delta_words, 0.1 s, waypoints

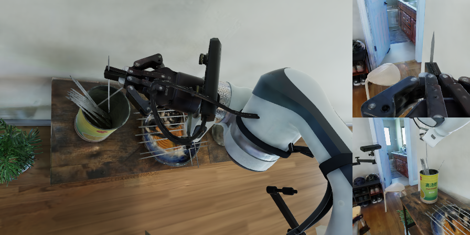R 66 352 177, -96 22 16, 16 2 99, 3. Camera 769, 47 84 27, 87 -49 0

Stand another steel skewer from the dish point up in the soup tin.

R right 10 down 86 away 6 tipaway 1 cw 1 close 3
